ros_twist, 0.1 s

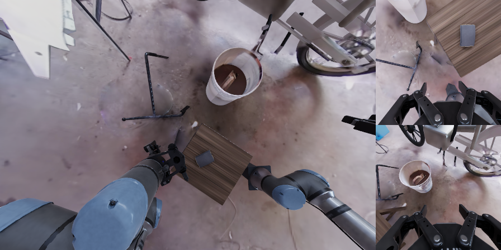R 378 -483 607, 46 -1 -89, -1 -100 0, 88. L 254 179 493, 0 0 -100, -92 -39 0, 88. Camera 364 79 941, 4 -2 -100, -4 -100 2

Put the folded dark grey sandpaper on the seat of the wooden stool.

right_twist: {linear: {x: 0.000, y: 0.000, z: 0.000}, angular: {x: 0.00, y: 0.00, z: 0.00}}
right_gripper: {position: 0.088}
left_twist: {linear: {x: 0.003, y: 0.028, z: 0.006}, angular: {x: 0.00, y: 0.00, z: 0.00}}
left_gripper: {position: 0.087}
